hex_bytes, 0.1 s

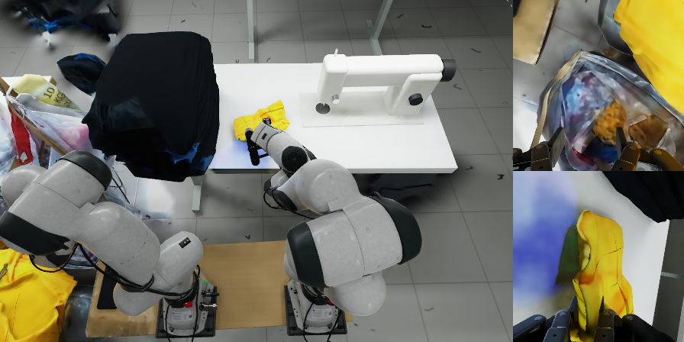R 18 891 654, -21 65 73, -19 -76 62, 23. L -741 1112 320, -19 98 5, -89 -16 -43, 61. Camera 1696, -1 88 48, 100 2 0

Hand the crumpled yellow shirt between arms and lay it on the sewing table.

8027F27F480D805801FF5800800800800800800517
